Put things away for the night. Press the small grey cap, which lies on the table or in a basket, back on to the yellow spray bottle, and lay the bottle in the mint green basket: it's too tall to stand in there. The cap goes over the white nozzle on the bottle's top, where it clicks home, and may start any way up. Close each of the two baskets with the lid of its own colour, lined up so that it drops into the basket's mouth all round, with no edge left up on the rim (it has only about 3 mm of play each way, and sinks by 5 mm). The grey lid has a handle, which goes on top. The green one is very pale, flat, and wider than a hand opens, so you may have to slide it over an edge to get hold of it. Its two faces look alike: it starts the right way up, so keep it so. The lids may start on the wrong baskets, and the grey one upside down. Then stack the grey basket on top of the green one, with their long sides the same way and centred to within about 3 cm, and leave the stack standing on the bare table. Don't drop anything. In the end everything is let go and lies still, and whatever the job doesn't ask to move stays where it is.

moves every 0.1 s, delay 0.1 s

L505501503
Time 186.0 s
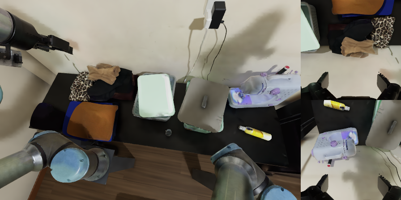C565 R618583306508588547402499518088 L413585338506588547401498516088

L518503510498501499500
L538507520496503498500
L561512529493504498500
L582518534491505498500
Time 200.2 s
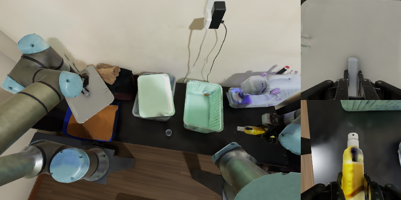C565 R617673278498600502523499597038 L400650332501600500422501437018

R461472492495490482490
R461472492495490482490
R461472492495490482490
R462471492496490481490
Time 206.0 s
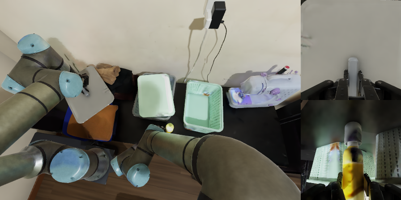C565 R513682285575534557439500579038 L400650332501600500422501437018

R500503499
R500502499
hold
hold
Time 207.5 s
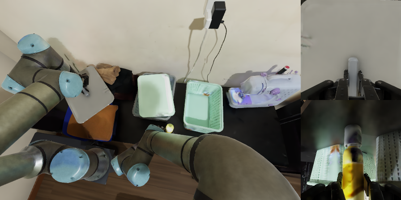C565 R513684285575535557440500580038 L400650332501600500422501437018

R500502500
hold
R500502500
hold
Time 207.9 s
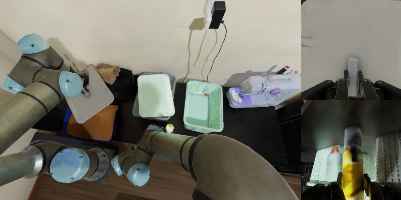C565 R513685285575535557440500580038 L400650332501600500422501437018

R500502500
R500502500
R500502500
R500502500
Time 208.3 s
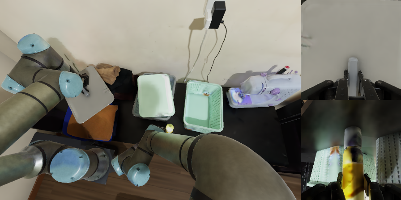C565 R513685285575535557440500580038 L400650332501600500422501437018

R500502500
R500500500
R500500500
R500499500
hold
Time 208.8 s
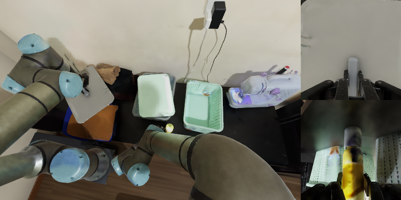C565 R512685286575535557440500580039 L400650332501600500422501437018

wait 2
R501478500
R501456500
R505442499501502502490
R510445498502503503490
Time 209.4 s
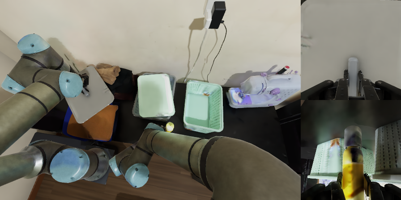C565 R513675285575535556440500580039 L400650332501600500422501437018

R522452495503508507490
R532457492504511509490
R540461490505514512490
R542462489506514512490
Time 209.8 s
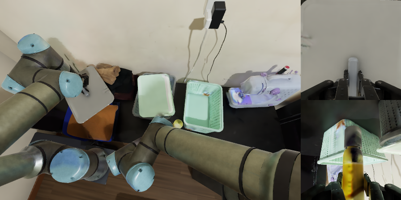C565 R521658283577539550449491586039 L400650332501600500422501437018

R543463489506515513490
R543463489506515513490
R543463489505515513490
R543463489505515513490
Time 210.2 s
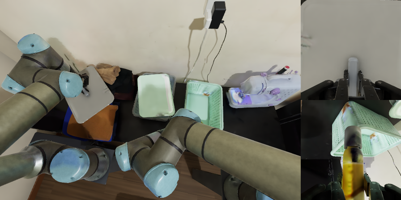C565 R537644279578549538469478592038 L400650332501600500422501437018

R543463489505516513490
R543463489506516513490
R527477492504510508490
R512491496502504503490
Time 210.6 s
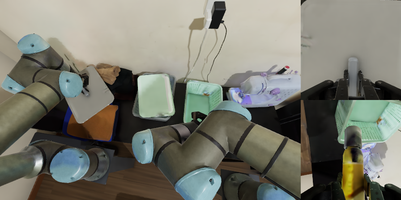C565 R552631275576560527491468594038 L400650332501600500422501437018

hold
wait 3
R500502501500501500490
R500508502502504503490
R501516504504509508490
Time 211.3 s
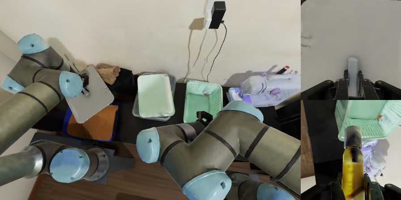C565 R553630275575560526494467594038 L400650332501600500422501437018

R501524507507515512490
R501530510508520515490
R500536513510524517490
R500540517512526520490
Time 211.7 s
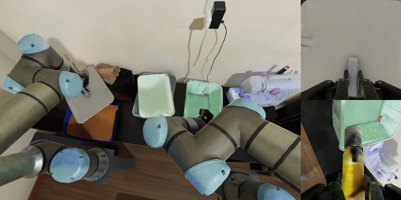C565 R554639278570570517518460590038 L400650332501600500422501437018

R499541521514529522490
R499541525516531523490
R499539529516532523490
R500536533517532523490
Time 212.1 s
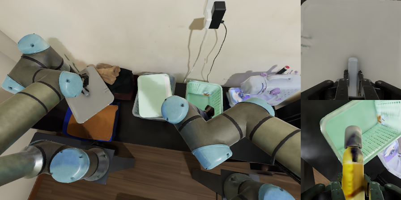C565 R553654286552585508561456567038 L400650332501600500422501437018

R501531536517532523490
R503526537518531522490
R506520538517529521490
R508514537517527520490
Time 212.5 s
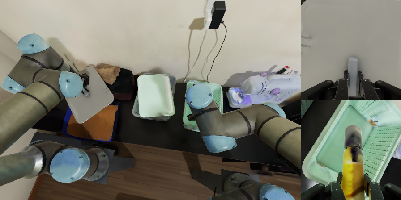C565 R554665299529595512591469526038 L400650332501600500422501437018

R510509536516525519490
R510506532514522516490
R511503528512518514490
R510500522510514511490
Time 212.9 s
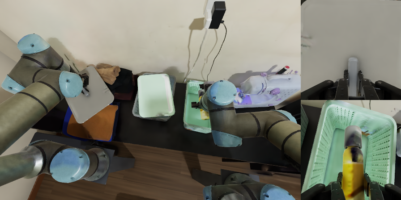C565 R557669312513596525599489492038 L400650332501600500422501437018

R508499516508511508490
R505499510505507505490
R502500504502503502490
hold
